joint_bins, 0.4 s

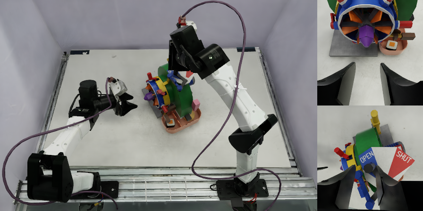R joints 38 110 137 -67 18 28, 387 -37 343, 76 19 -62, 13 -98 -15, 35. L joints -6 73 45 0 55 24, 320 140 189, 42 -87 -27, -90 -44 0, 43. Camera -165 18 971, 51 2 -86, -1 -100 -2

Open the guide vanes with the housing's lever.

127 120 106 144 128 129 88 128 128 128 128 128 128 133
